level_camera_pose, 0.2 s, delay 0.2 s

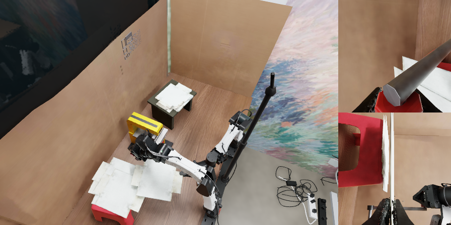R 70 1125 442, -94 1 -34, 0 -100 -2, 2. L -197 1031 534, -69 63 35, 57 77 -28, 29. Camera 1367, 0 79 61, 100 0 0
R518781360406501466500400498002 L451758384431563535557577472029

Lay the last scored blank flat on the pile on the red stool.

R503778354405499470501400500000 L451758384431563535557577472028
